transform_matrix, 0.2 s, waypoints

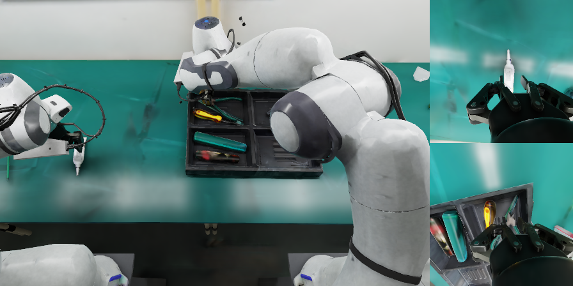R 627 7 39, 0 -1 -100, 98 -20 0, 38. L 396 472 60, 1 -1 -100, -13 99 -1, 51. Camera 2 -6 847, 47 -1 -88, 0 -100 1
right matrix: 0.196 0.981 0.001 0.627 0.980 -0.196 -0.008 0.007 -0.007 0.003 -1.000 0.039; gripper: 0.038
left matrix: -0.992 -0.125 0.006 0.396 -0.125 0.992 -0.007 0.472 -0.005 -0.007 -1.000 0.060; gripper: 0.051

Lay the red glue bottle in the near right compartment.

right matrix: 0.102 0.994 0.033 0.626 0.994 -0.101 -0.036 0.007 -0.033 0.036 -0.999 0.089; gripper: 0.041
left matrix: -0.992 -0.124 0.007 0.396 -0.124 0.992 -0.007 0.472 -0.006 -0.008 -1.000 0.060; gripper: 0.052
